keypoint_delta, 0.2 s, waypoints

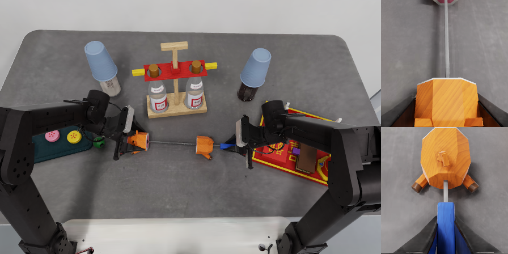R 141 720 303, -71 71 4, 5 0 100, 16. L -135 721 319, 74 67 -4, -5 0 -100, 54. Camera 747, 3 89 46, 100 -3 0

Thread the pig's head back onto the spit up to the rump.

R500500500501500516499500484 L513499498500502542496502461
